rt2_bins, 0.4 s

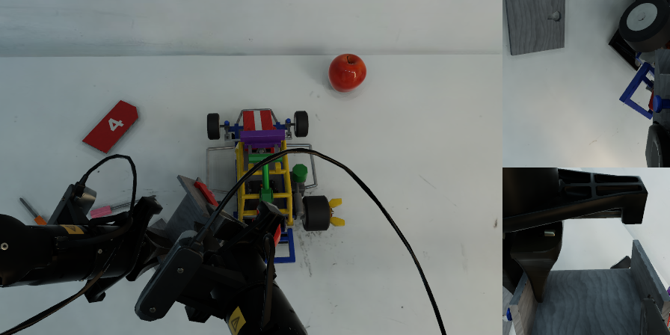R 293 68 255, 84 37 -40, 55 -56 62, 22. L 294 136 173, 33 -53 -78, 55 -56 61, 5. Camera 97 23 684, 53 0 -85, -1 -100 0

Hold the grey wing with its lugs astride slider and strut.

0 140 134 122 128 128 128 201 128 128 128 128 128 128 255
